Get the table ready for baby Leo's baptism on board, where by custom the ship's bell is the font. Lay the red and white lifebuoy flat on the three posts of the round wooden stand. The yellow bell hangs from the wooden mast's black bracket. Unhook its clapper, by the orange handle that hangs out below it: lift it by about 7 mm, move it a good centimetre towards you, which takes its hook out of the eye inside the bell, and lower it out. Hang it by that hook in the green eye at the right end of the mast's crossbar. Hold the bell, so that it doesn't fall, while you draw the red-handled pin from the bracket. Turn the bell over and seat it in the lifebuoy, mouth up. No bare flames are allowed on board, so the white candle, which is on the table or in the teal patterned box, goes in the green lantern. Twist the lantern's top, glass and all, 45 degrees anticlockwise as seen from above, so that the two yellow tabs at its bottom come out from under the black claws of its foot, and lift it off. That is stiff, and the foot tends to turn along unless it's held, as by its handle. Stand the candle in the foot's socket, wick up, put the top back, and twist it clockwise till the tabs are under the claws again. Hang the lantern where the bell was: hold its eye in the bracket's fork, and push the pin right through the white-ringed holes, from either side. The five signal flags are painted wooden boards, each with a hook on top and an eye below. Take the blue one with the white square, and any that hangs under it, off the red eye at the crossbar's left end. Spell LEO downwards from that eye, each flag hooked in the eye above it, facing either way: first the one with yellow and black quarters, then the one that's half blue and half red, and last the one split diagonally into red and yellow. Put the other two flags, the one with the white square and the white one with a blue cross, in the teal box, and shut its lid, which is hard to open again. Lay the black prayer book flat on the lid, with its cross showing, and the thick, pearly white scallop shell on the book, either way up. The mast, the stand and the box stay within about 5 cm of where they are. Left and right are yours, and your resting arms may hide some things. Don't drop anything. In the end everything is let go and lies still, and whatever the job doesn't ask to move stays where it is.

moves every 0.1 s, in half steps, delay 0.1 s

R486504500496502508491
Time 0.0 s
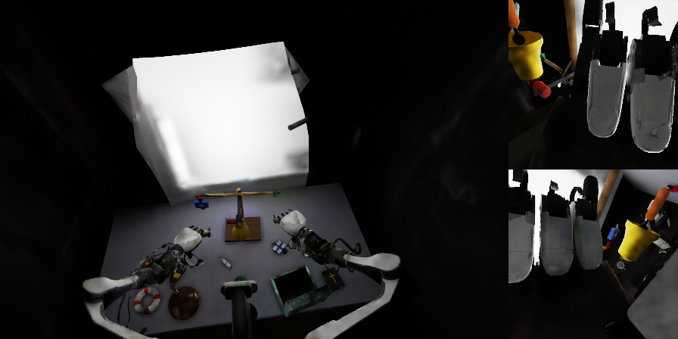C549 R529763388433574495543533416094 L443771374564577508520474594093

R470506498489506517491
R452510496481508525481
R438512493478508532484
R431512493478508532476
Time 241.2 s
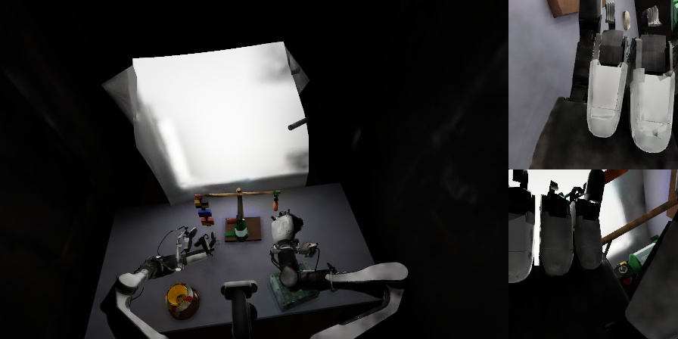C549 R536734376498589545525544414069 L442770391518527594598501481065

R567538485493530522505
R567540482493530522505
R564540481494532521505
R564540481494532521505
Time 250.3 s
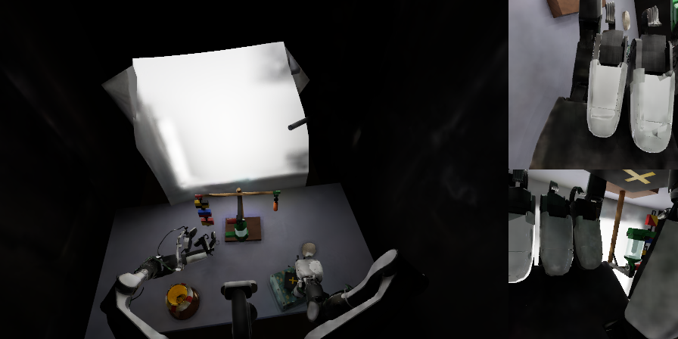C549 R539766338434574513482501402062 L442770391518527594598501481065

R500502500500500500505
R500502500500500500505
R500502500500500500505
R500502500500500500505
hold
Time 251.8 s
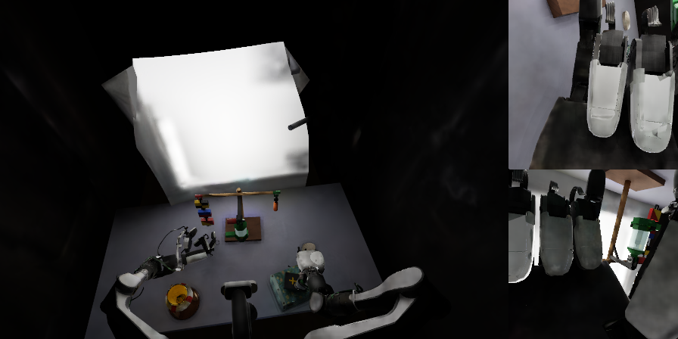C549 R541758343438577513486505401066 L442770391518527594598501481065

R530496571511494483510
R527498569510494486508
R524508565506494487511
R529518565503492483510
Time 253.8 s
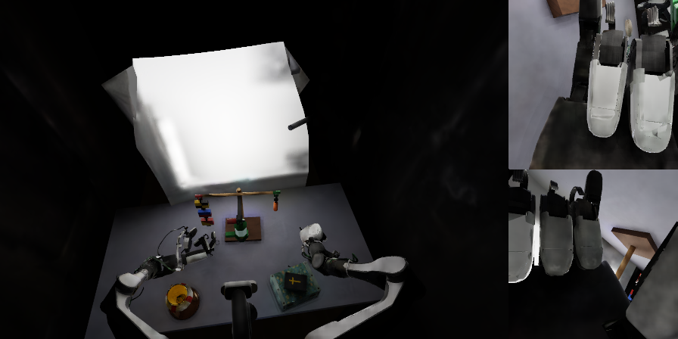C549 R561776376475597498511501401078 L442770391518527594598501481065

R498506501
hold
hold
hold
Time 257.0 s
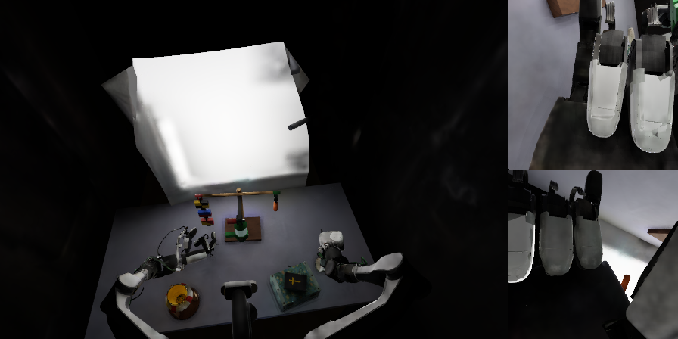C549 R574776368457590511477501403078 L442770391518527594598501481065

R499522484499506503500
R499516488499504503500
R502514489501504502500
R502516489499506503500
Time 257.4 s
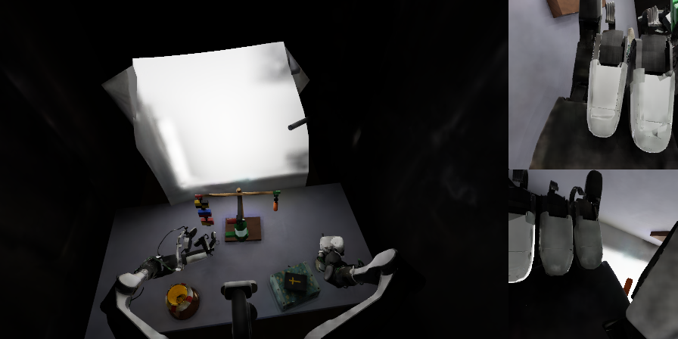C549 R573779365455588513472500404078 L442770391518527594598501481065

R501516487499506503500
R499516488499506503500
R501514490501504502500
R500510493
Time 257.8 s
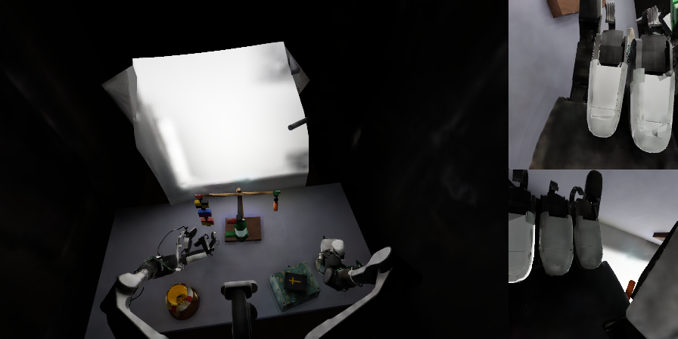C549 R573781364454587515468500405078 L442770391518527594598501481065

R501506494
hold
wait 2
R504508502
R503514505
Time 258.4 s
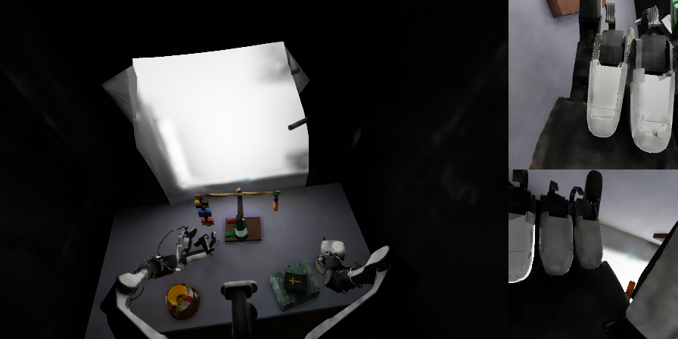C549 R573783363453587516468500405078 L442770391518527594598501481065

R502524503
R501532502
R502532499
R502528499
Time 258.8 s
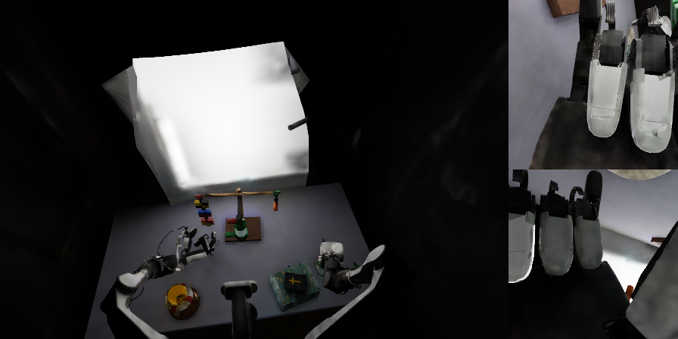C549 R573787363453587516468499405078 L442770391518527594598501481065

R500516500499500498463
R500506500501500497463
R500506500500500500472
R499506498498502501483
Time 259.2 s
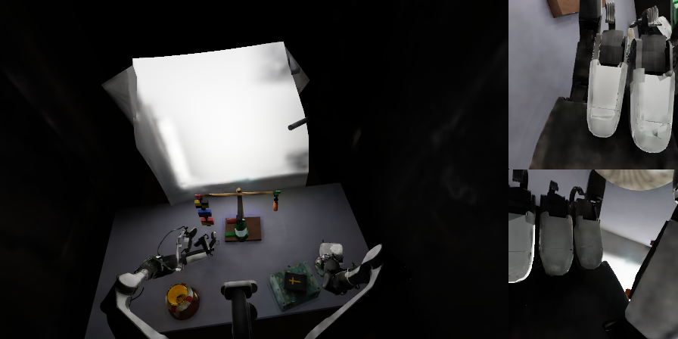C549 R573789363454587516468501405065 L442770391518527594598501481065

R501506497498500501483
R499506498498500501483
R498496497
R496486498
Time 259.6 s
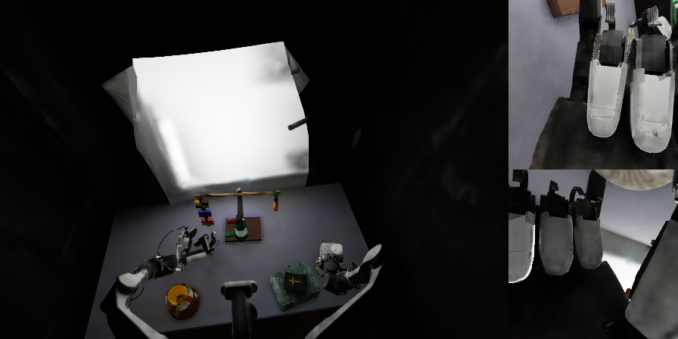C549 R573789363453587517468501405065 L442770391518527594598501481065

R497472499
R497462499
R502466506
R506480508
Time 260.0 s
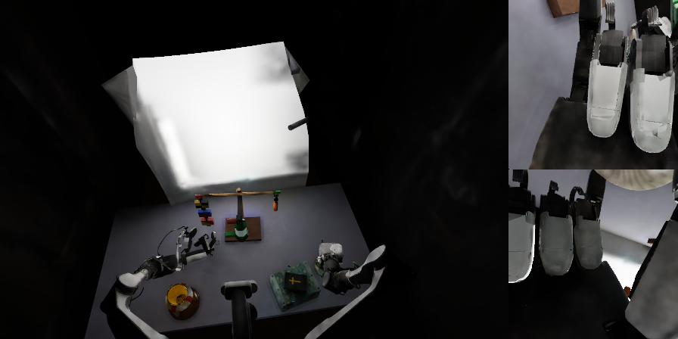C549 R572786362453587514468498405065 L442770391518527594598501481065

R506492506
R502496503
R501496502
R501496502
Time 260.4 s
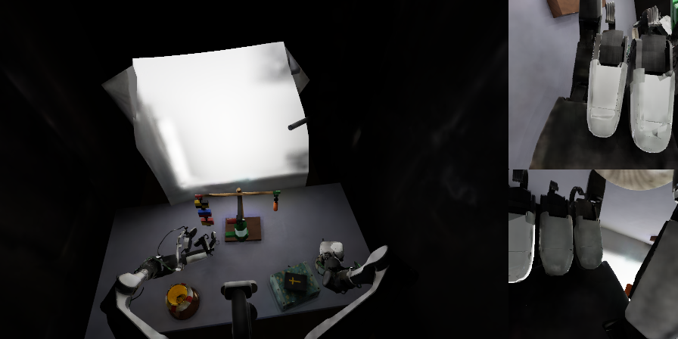C549 R573784363453587515468499405065 L442770391518527594598501481065

hold
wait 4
R493478504504494499490
R486454507508488497490
R473424506514480496490
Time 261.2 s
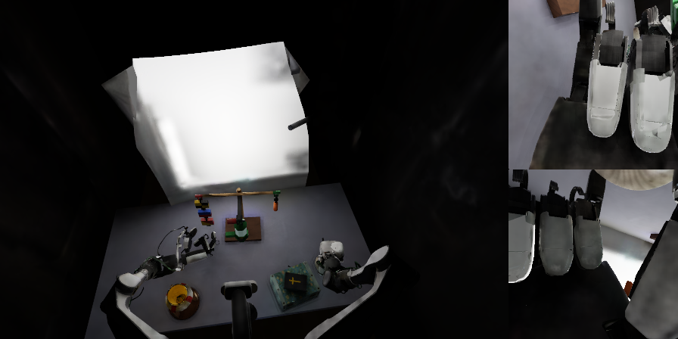C549 R572782363453587515470500405065 L442770391518527594598501481065

R463404503516478494490
R452402486514476496490
R445406472513476501490
R446430459507478503490
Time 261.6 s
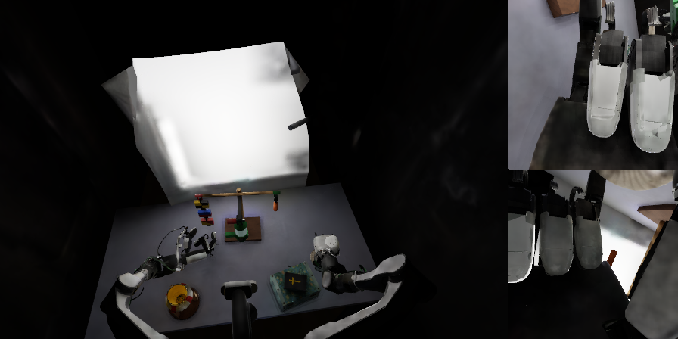C549 R564766362454587515486510401065 L442770391518527594598501481065

R450450454501480502490
R454464456498482501490
R451474451496482501490
R450482447494482502490
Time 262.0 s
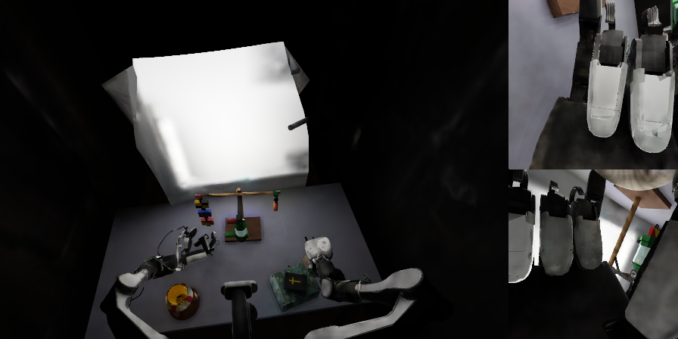C549 R554757354451587509500510400065 L442770391518527594598501481065

R450488447492482503490
R456498448491482501490
R461504456491484501490
R467508462493486500490
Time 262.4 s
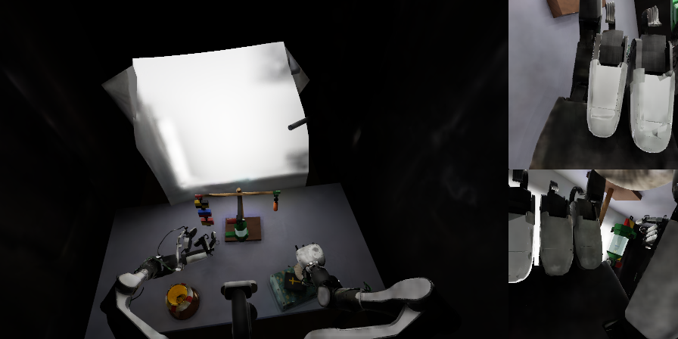C549 R546756345450587500510506401065 L442770391518527594598501481065

R473506467494490502490
R482506476496492501490
R490514485497494499490
R493518490
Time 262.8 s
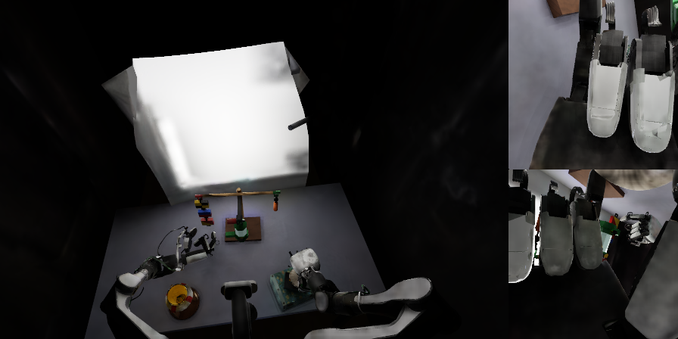C549 R541756340450586494517503402065 L442770391518527594598501481065

R496520493
R493520493
R494520494
R497520495
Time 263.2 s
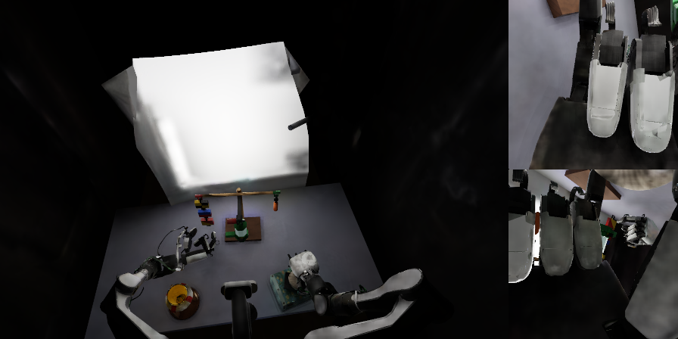C549 R540759338450586493518503402065 L442770391518527594598501481065

R499520496
R498512497497498499523
R498508497497498499523
R499504498498498501517
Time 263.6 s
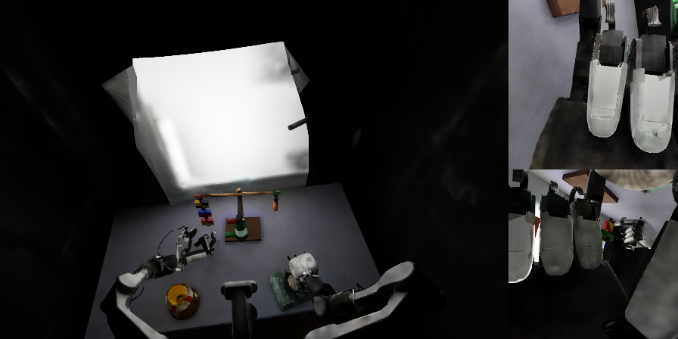C549 R540762338450586492519502402068 L442770391518527594598501481066

R500502500498500501510
R502502499500500500507
R502502499500500500505
R500502500500498500505
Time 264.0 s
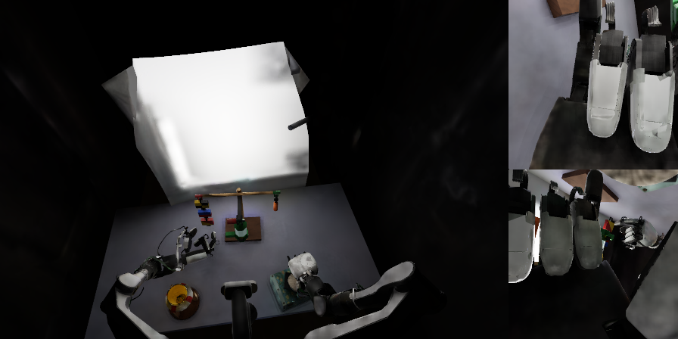C549 R540761338450586492519502402076 L442770391518527594598501481066

hold
hold
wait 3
R499478498
R498454497
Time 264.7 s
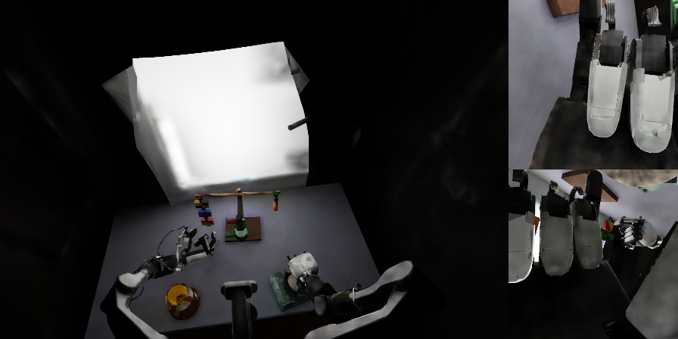C549 R540762338450586491520501402077 L442770391518527594598501481066

R499438503
R502434506
R501436504
R499434506503504505500
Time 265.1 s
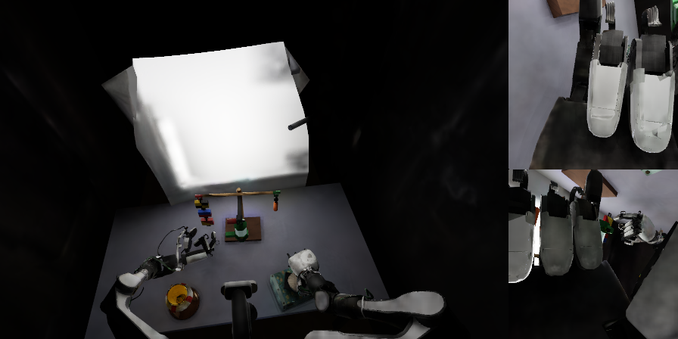C549 R540753337453587490521500402077 L442770391518527594598501481066

R492448506504504509500
R483462507504504514500
R492478503502502506500
R493482500502502506500
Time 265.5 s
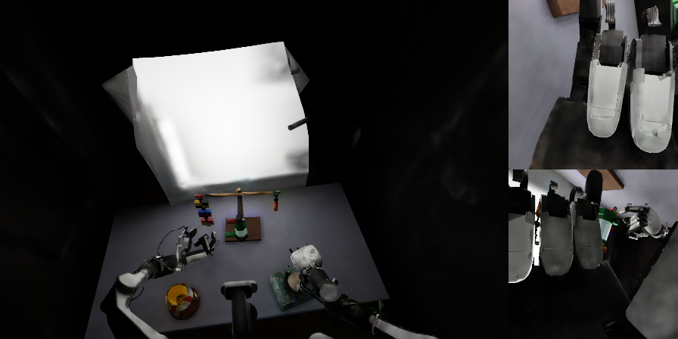C549 R541746338453588491520501402077 L442770391518527594598501481066

R491486501502502506500
R497492502
R497496502
hold
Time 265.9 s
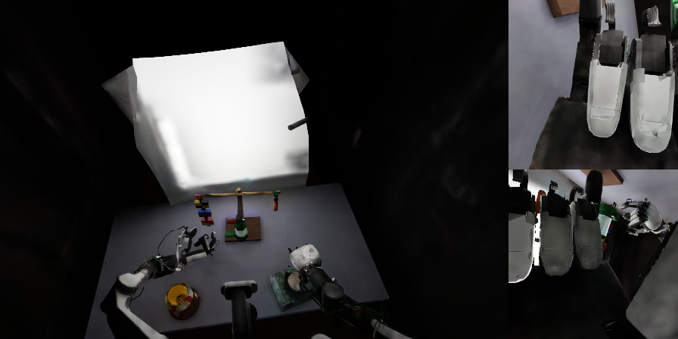C549 R540744338451586491520502402077 L442770391518527594598501481066

hold
hold
hold
hold
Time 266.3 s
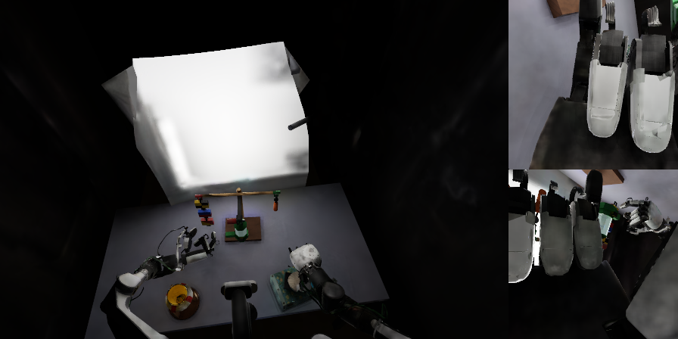C549 R540744338450586492519502402077 L442770391518527594598501481066

hold
hold
hold
hold
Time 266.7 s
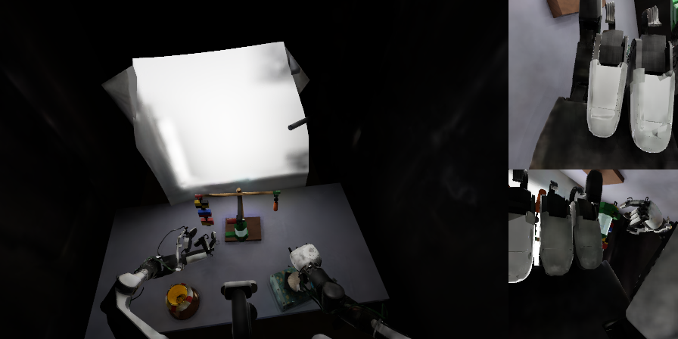C549 R540744338450586492519502402077 L442770391518527594598501481066

hold
hold
hold
hold
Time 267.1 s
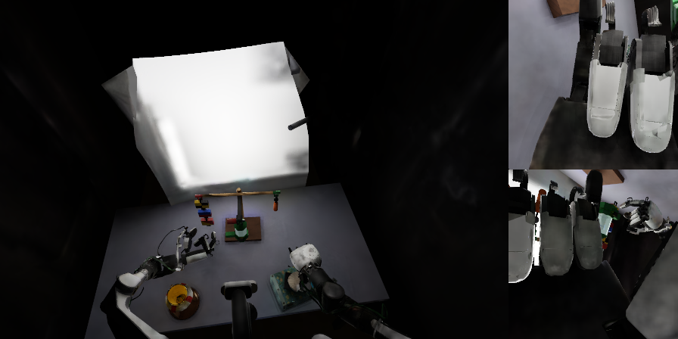C549 R540744338450586492519502402077 L442770391518527594598501481066

done
